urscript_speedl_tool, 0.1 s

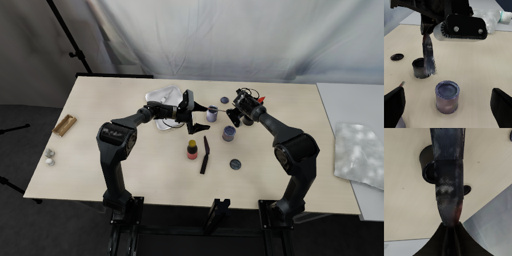R 268 761 569, 41 79 46, -50 -24 84, 6. L 57 745 498, 96 27 7, 8 -1 -100, 87. Camera 931, 0 86 52, 100 0 0

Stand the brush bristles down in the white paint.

speedl(in_tool([0.063, 0.028, -0.054, -0.15, -0.27, -0.60]), a=5) # right
rq_move(255) # right
speedl(in_tool([0.000, 0.000, 0.000, 0.00, 0.00, 0.00]), a=5) # left
rq_move(31) # left
